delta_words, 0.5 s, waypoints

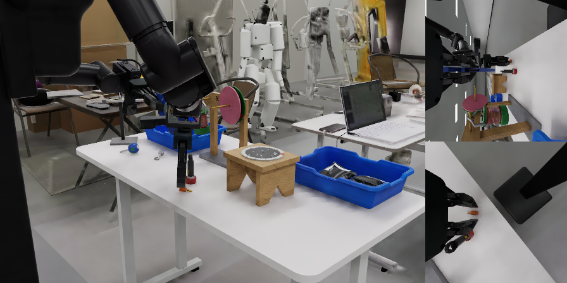R -100 505 1218, -6 100 0, -4 0 100, 38. L -168 305 1390, 64 31 -70, 74 0 67, 12. Camera 540, 0 30 96, 100 1 0

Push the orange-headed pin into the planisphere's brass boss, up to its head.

R left 3 down 15 near 2 tipaway 0 close 5 L right 0 close 12
